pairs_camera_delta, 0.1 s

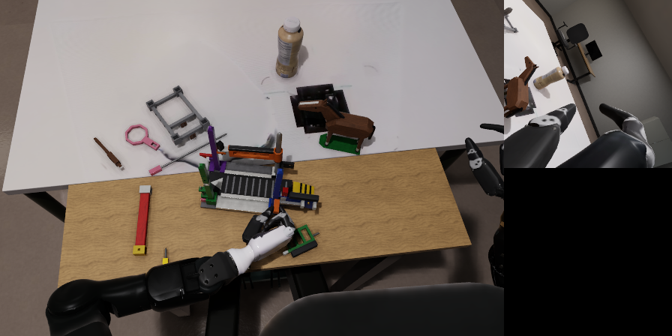R 379 -58 648, -59 -71 37, 35 -65 -67, 25, tips -1 92 171, -1 139 178, -14 100 120, -32 100 120, -50 102 118. L 54 88 845, 11 -74 66, 99 13 -2, 10, tips -1 105 161, -4 136 172, 7 102 116, 26 106 115, 44 111 111. Camera 872, 0 -45 -90

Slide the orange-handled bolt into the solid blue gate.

R: grip=+5 index index_x=+0 index_y=-1 index_z=+0 ring ring_x=+0 ring_y=+0 ring_z=+0 | L: position x=+4 y=-1 z=-1 rotation rx=-0.5 ry=+0.4 rz=-0.2 grip=-10 thumb thumb_x=+0 thumb_y=+0 thumb_z=+0 index index_x=+0 index_y=+0 index_z=+0
